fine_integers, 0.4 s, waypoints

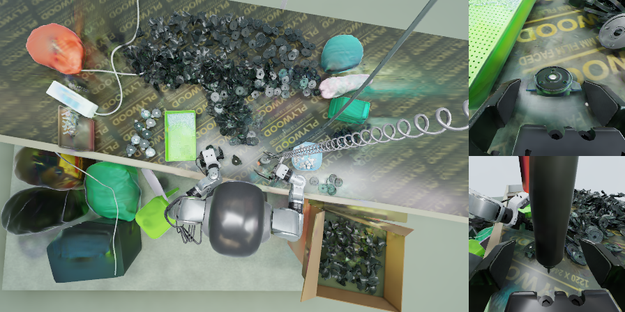R 178 -86 115, 37 92 -13, 93 -38 -1, 82. L 212 152 10, 74 28 -61, 35 -94 -1, 82. Camera 144 27 851, 6 1 -100, 11 -99 0
17803,-8551,11531,-16034,-10714,-13965,8180,21195,15201,968,-26339,-4736,-13005,8180

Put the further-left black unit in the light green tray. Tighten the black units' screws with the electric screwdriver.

17888,-8571,11542,-15921,-10622,-13990,2556,21238,15213,927,-26329,-4704,-13004,2664
